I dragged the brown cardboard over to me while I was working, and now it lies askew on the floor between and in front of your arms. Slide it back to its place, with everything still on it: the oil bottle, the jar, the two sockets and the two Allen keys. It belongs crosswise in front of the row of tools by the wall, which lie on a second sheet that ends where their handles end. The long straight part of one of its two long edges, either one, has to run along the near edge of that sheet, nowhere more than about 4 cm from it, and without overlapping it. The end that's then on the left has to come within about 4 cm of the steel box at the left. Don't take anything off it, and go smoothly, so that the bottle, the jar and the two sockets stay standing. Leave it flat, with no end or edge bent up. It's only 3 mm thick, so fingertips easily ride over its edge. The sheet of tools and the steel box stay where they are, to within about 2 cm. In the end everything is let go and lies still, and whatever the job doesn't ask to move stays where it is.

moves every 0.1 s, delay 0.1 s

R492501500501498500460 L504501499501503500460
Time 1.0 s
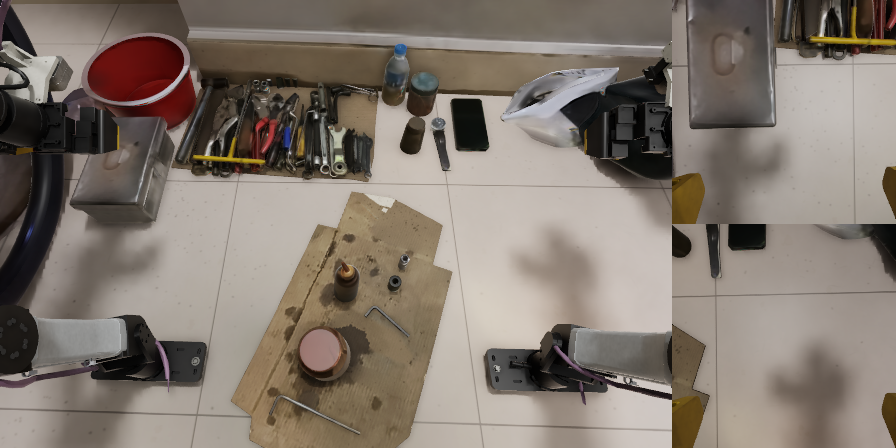C562 R601604341499589546600502499095 L399604344500589545600500500095

R484502499501497500460 L507502499502506500460
R471504497503494500460 L514504498503510500460
R460502494505492500460 L519504498505515500460
R464499493505494500460 L520501499506515499460
R465498492506495501472 L521501500507516498473
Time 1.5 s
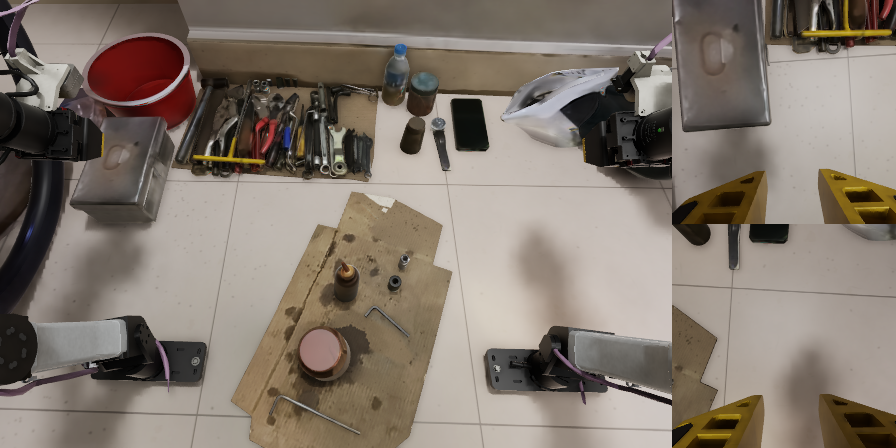C562 R591607341495589546600501509020 L401606343503589545600500493018

R466501492506495501489 L523502501507518498490
R462505489505494501500 L525504500507520498500
R461504487506494502500 L526504501508520498500
R462503486507495502500 L526504501508520497500
R463504485507495502500 L526504502508521497500
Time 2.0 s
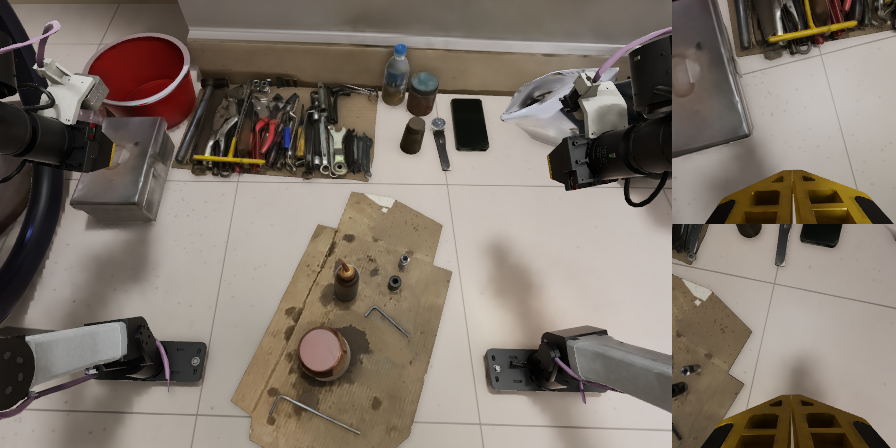C562 R574609336487586549597501523000 L408609342512587547597500475000

R465504483507495502500 L526504502508521496500
R466505483507495503500 L527505502508521496500
R468505482507496503500 L527505502508521496500
R469505480507496503500 L528505502509521496500
R470506478507496503500 L528505502509521495500
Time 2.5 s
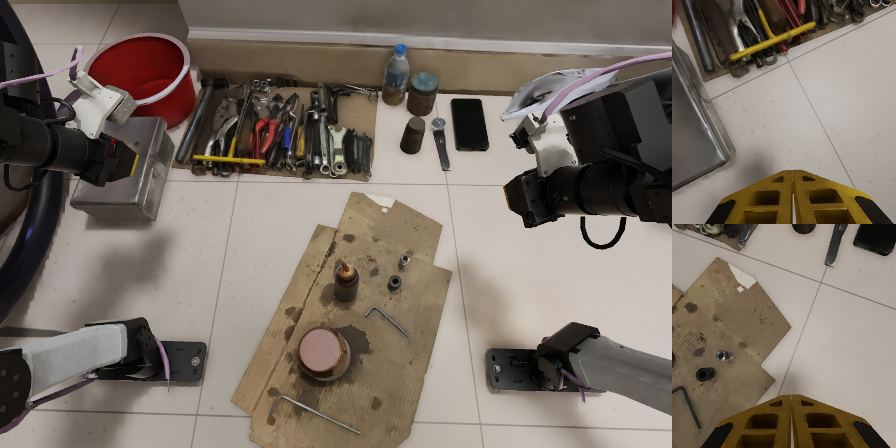C562 R558613326479583551592500538000 L416613341525584547589499454000

R472506478507496504500 L528506502509521495500
R475507476507496504500 L528505502508521494500
R476507475507496505500 L529506502508521494500
R476508475507496505500 L529506502508521494500
R478509474507497505500 L530508502508522494500
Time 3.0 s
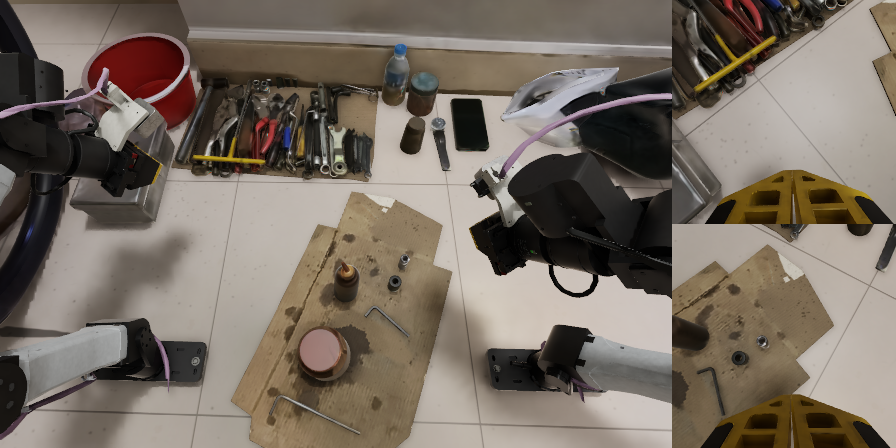C562 R545618314469580551585499553000 L424618341539581544577499436000

R480509473507497506500 L530508502508522493500
R482509473507497506500 L530509502507521493500
R485509472506497507500 L531511503506521493500
R486510472506497507500 L532513503506521493500
R487511471506497507500 L532513502505521492500
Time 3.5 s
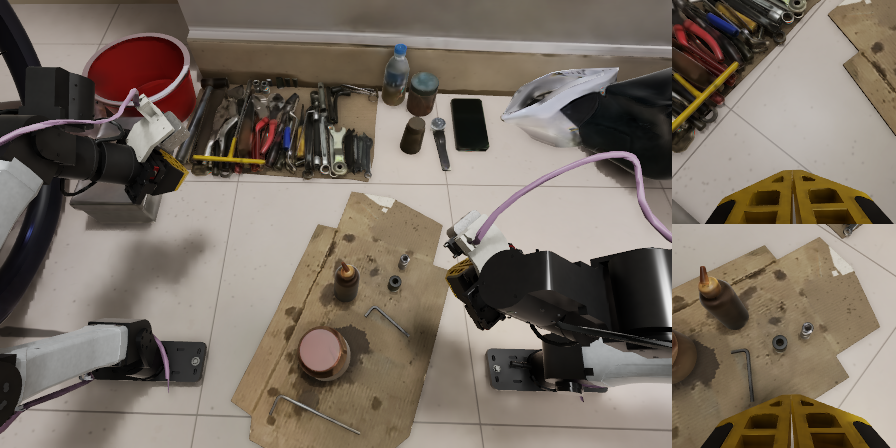C562 R536625299459576550575497566000 L433623342551577538560499420000

R489513471506497508500 L532514502505521492500
R490513471506498508500 L533514502505521491500
R492514471505498508500 L533515501505521491500
R493514471505498509500 L534516500505521491500
R495516471504498508500 L534516499505521491500
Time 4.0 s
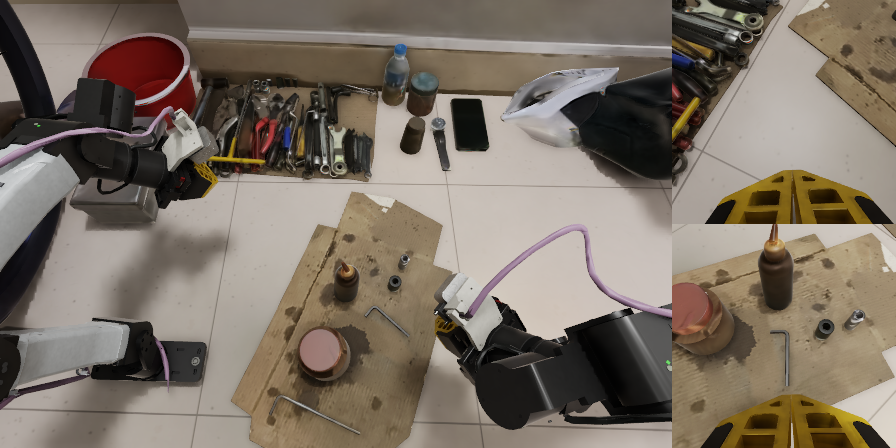C562 R531632283448572547565497576000 L443631343563573527541498409000

R496517472504497508500 L534516499505521491500
R497518472504497508500 L535519499504520490500
R499520472504497509500 L536521498503520490500
R499521472504497509500 L536522497503520490500
R501522474503497509500 L536524497503520490500
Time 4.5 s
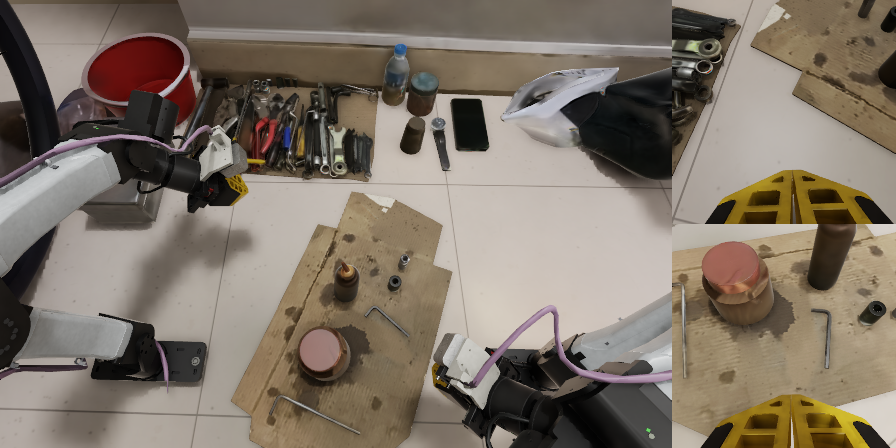C562 R530642268440567543554496584000 L454640343572569513519498402000

R501522475502497509500 L535526496503520490500
R502523475502497509500 L536529495502520489500
R500514485501500508500 L526518495502514491500
R501516487501500508500 L524519495502513491500
R501519487501499509500 L523522495502512491500
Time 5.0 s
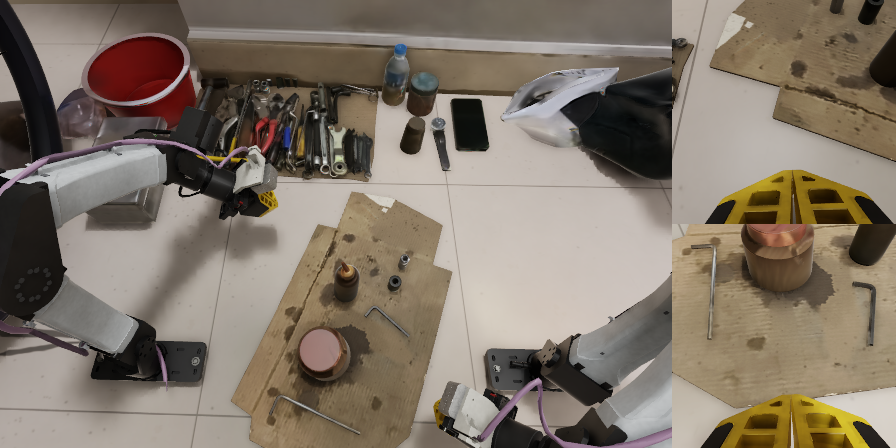C562 R532653256433564538547496588000 L465652343576565498499498400000

R504526485502497507500 L525529494500513491500
R502520490502499506500 L520526492499511493500
R500515493500500507500 L516520493500509493500
R498512495500501507500 L512515494501507493500
R500514498501500506500 L511516494500507493500
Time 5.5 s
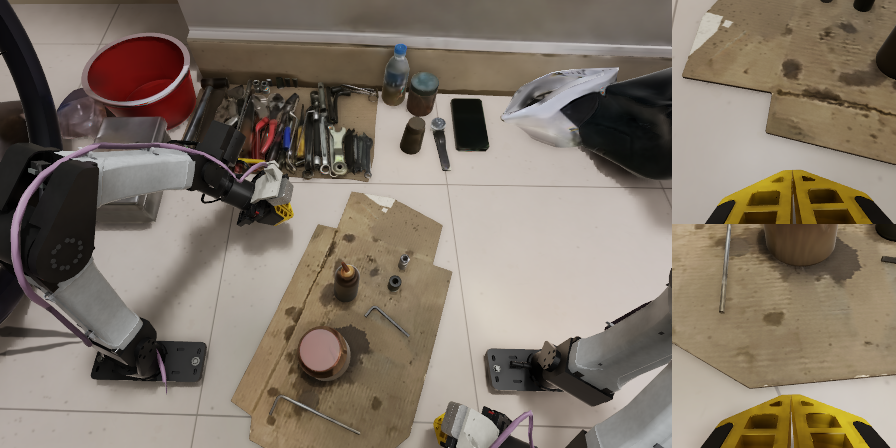C562 R533663251430562536544497590000 L471663343578562491489499401000

R500512499501500505500 L509516492498506494500
R499508499501500505500 L508513492498505494500
R499504500502500505500 L507508491498505494500
R499503501502500505500 L506507491498504495500
R500503503503500504500 L505507491498504495500
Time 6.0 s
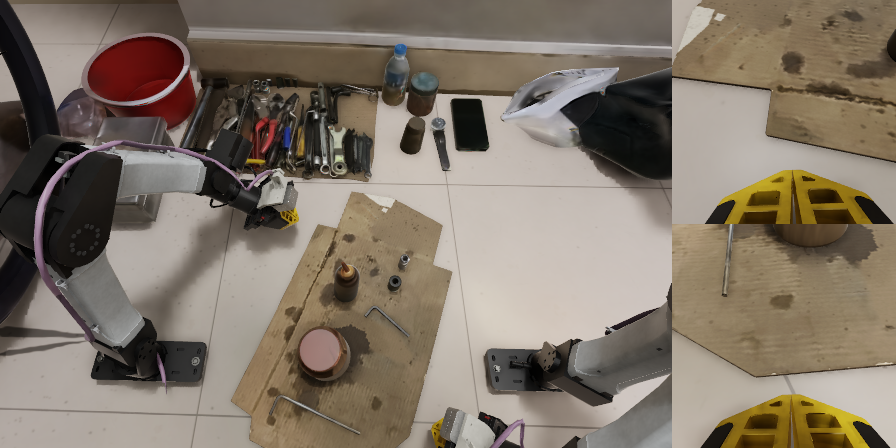C562 R533669249428561534543499590000 L473668344579561489486501401000

R500504504503501503500 L505509491498504496500
R500505504504501503500 L504510490497504496500
R500504505504501503500 L504508490497504496500
R500501506504500503500 L503505490497503496500
R500498506503500503500 L503502490497503496500
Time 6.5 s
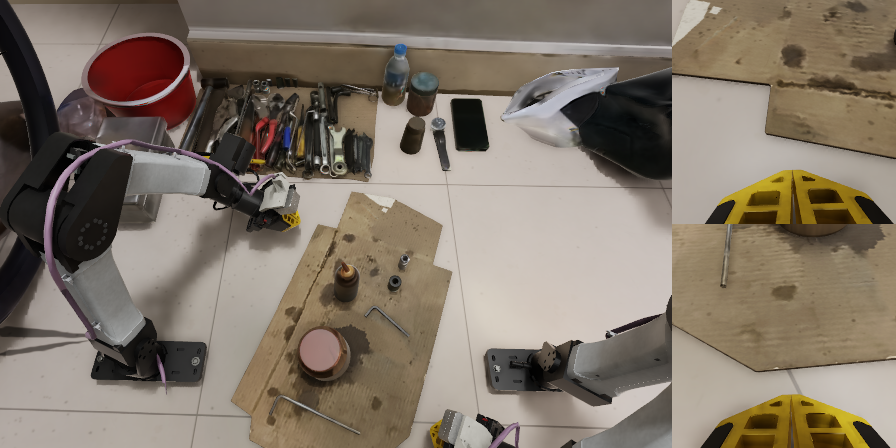C562 R533672248428561534543500590000 L473671344579561489485502401000

R500496506504500503500 L503501490497503496500
R500496506504500503500 L503501490496503496500
R500496506504500503500 L503501490496503496500
R501496505504500502500 L503501491497503497500
R501497504503500501500 L502501493498502498500
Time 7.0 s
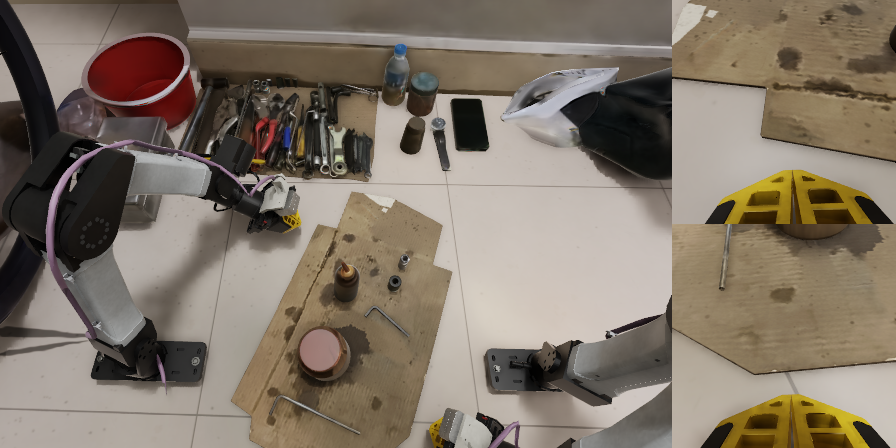C562 R533672249427559535543500590000 L474672343580559487484501401000

R501498503 L501500496
R501499502
hold
hold
hold
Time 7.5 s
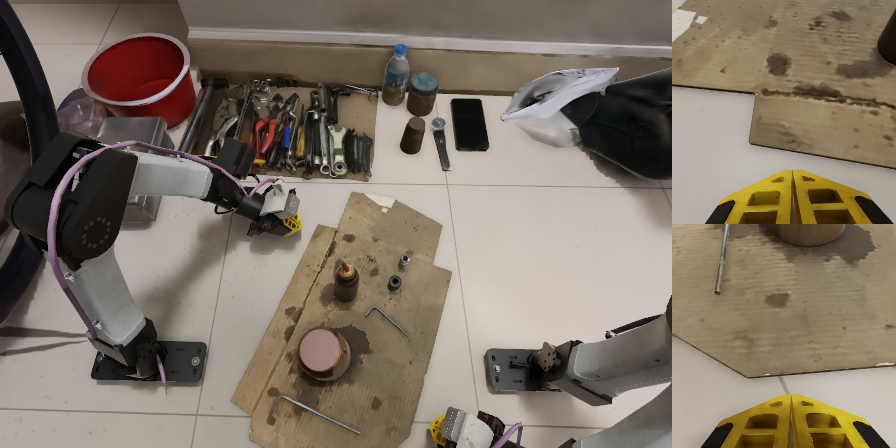C562 R533671250427557536543498590000 L474672341581557485482500402000

hold
hold
R497507498 L502506503
R495515498 L505513506
R494520499 L506518504
R493522502 L507517503
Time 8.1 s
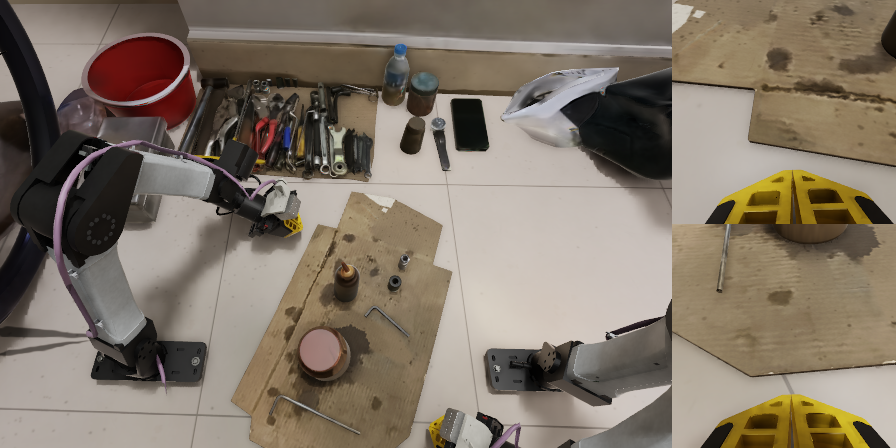C562 R533673249426557536543498590000 L475674341580557485482499402000

R492518502 L508513501
R491516502 L508512498
R491514502 L508512495
R491512503 L508513494
R492511497 L507513494498497502500
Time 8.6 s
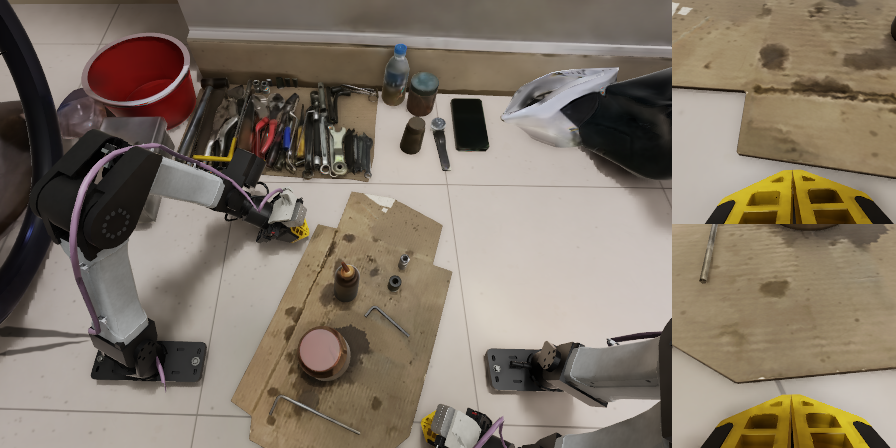C562 R531678251425555537544499590000 L478678340582555485480502402000

R494512492500498496500 L505513495497497504500
R498511492499498495500 L503513497497497505500
R500512493498499494500 L503513497497498506500
R501512493497499494500 L505514497497499506500
R501512492497500494500 L507514498497499507500
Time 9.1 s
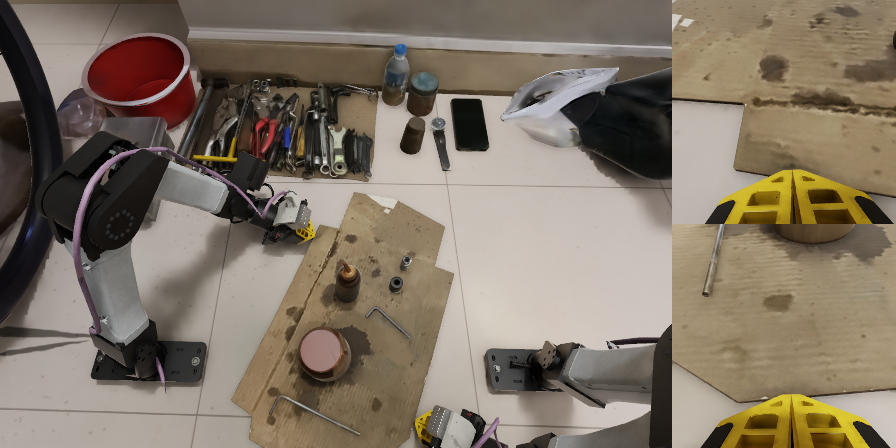C562 R528678251424552538544499590000 L481678340584553485480503402000

R501512491497500494500 L511514499497500507500
R502512490497501493500 L514515499498501507500
R502512490497502493500 L516515500497502507500
R502512490497502493500 L516516500497502508500
R502512491497502494500 L516516499497502508500
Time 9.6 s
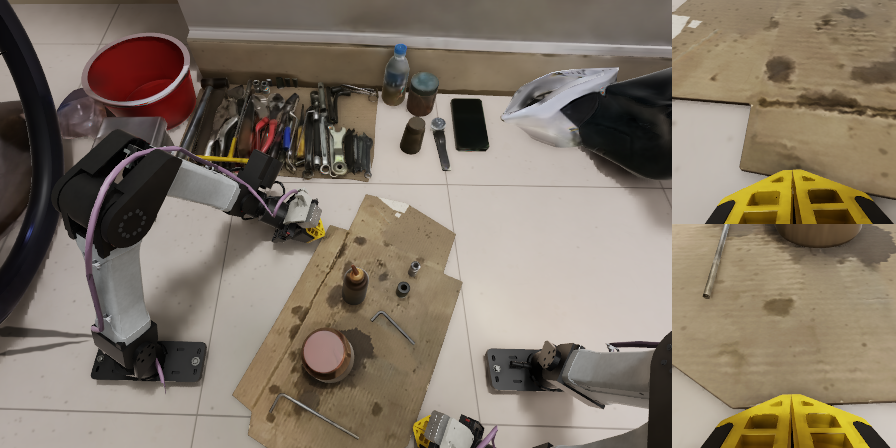C562 R527678249424552540546499589000 L487678341584552482476504403000

R502512492497502494500 L515517498497502509500
R502512492497503494500 L514517497497502509500
R501512493497503494500 L515518497496503509500
R501512495498503493500 L514518497496503509500
R500512497498503493500 L514518497497504509500
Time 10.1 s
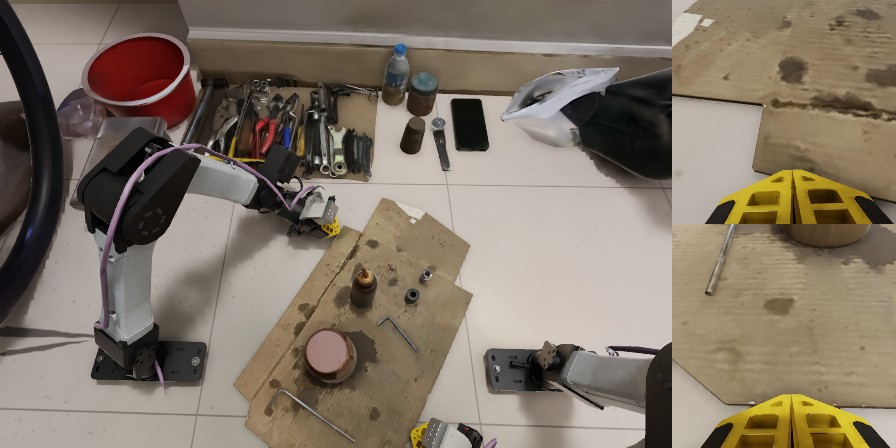C562 R526678247426552542549500587000 L495678342582552477470505405000

R499512498498504494500 L514519497497504509500
R498512499498505494500 L514519497498505509500
R497512501498505494500 L514519497498505509500
R497512503498506494500 L513519496498505509500
R496512506498506494500 L513519496498506509500
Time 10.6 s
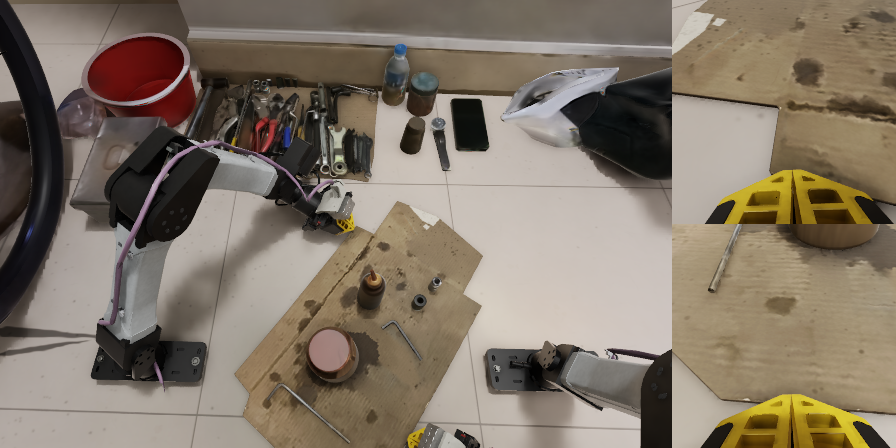C562 R525678245427553543551500586000 L503678344580552471463504407000

R495512507499506494500 L514519496498506509500
R495512509499507494500 L514519495498507509500
R494512509500507493500 L514519494498507509500
R494512510500507493500 L513519493498507509500
R494512511500507493500 L513519492498508509500
